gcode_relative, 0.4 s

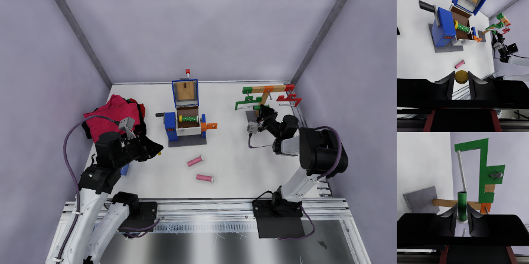R 439 -288 137, 85 50 -14, 17 0 99, 22. L 202 183 218, 72 -52 -46, -16 -77 62, 33. Camera -114 14 860, 51 1 -86, -1 -100 -2

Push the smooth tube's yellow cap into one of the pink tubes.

T1 G91 G1 X-1.0 Y10.1 Z1.1 A0.1 B0.0 C1.7 S0.0
T2 G91 G1 X0.0 Y0.0 Z0.0 A0.0 B0.0 C0.0 S0.0
